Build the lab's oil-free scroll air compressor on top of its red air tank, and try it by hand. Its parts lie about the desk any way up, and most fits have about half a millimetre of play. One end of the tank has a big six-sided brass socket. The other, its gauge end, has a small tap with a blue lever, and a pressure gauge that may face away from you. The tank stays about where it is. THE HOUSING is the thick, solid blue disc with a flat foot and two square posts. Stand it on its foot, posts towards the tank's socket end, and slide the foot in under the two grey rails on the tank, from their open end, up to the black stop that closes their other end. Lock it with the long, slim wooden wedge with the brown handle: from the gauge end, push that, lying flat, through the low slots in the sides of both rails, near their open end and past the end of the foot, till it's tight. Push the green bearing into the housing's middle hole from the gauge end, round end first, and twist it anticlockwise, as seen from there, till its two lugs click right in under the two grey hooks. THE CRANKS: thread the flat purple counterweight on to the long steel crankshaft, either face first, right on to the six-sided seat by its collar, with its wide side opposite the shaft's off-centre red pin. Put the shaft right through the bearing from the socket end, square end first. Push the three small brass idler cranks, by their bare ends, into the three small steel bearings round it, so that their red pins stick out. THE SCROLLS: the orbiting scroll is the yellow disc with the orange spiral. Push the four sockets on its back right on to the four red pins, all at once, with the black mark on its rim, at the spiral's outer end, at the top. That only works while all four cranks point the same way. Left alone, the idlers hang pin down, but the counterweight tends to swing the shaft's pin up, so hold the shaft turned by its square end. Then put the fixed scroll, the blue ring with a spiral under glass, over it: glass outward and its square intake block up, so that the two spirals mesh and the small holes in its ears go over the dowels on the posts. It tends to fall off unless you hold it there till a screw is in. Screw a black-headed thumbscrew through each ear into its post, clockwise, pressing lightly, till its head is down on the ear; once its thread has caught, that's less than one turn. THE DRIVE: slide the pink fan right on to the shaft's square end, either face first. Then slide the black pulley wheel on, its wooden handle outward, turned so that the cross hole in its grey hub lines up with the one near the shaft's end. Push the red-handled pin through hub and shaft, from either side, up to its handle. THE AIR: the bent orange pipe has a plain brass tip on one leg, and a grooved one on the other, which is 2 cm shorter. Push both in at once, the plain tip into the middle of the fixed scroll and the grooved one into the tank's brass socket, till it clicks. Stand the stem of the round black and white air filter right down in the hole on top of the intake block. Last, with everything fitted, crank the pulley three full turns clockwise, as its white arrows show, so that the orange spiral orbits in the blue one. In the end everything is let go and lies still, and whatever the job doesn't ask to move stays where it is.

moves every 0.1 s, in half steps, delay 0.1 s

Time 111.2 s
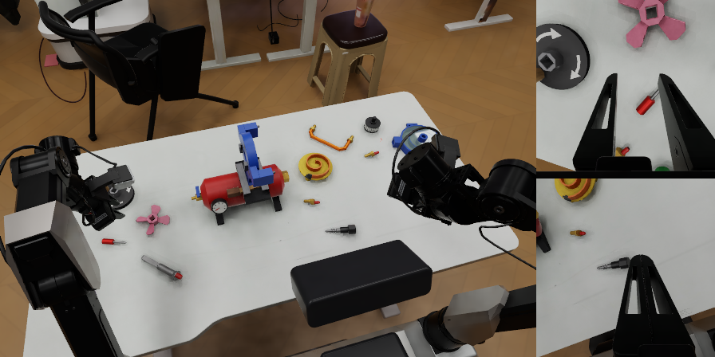C555 R566647348492575565596523485000 L411677347519594528553514417030

L450498466488494519500
L448498464486492519500
L444498456483492522500
L453496463486494519500
L453496461484494518500
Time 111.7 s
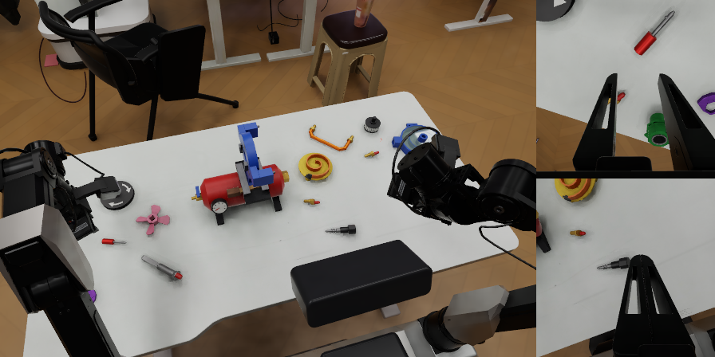C555 R566647348492575565596523485000 L399677338502599517556513418030

L450494452480494519500
L456496458483494516500
L457498456481494515500
L460498453478494517500
L463500456481494513500
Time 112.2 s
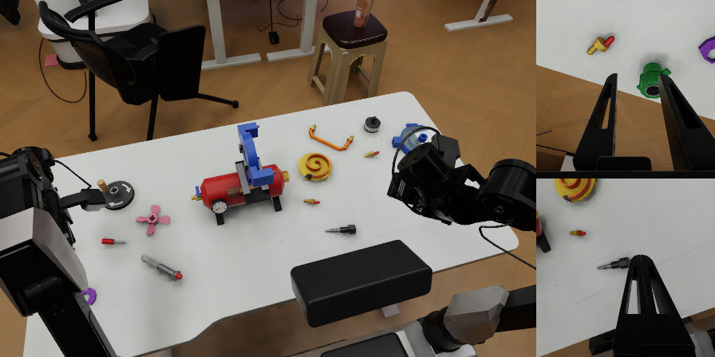C555 R566647348492575565596523485000 L388676327486599500558508419030

L474504461485496508500
L481508465486498504500
L488508471487500502500
L488504476491500503500
L493504481493500502500
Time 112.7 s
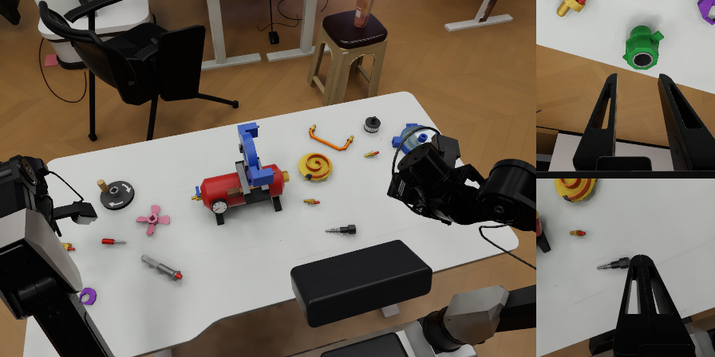C555 R566647348492575565596523485000 L383678319480597487560502420030

L495508488
L495510496
L494512498
L495512496
L495510496
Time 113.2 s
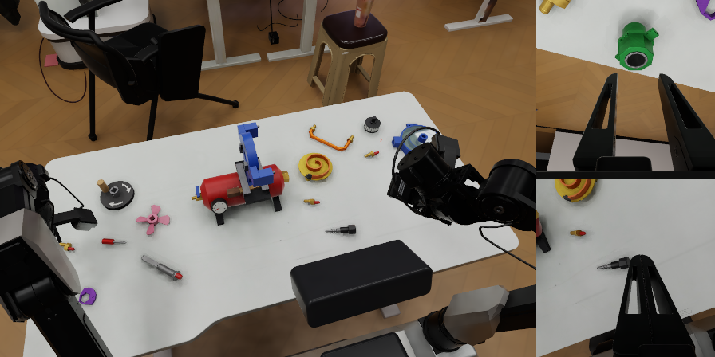C555 R566647348492575565596523485000 L382681317480597484560499420030

L497504497
hold
L498496501
L498496501
L496496501
L498498499
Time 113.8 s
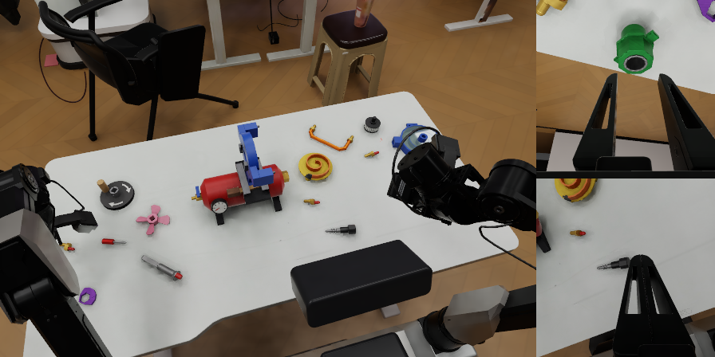C555 R566647348492575565596523485000 L382682317480597484560499420030

hold
hold
hold
hold
L498506499500500500521
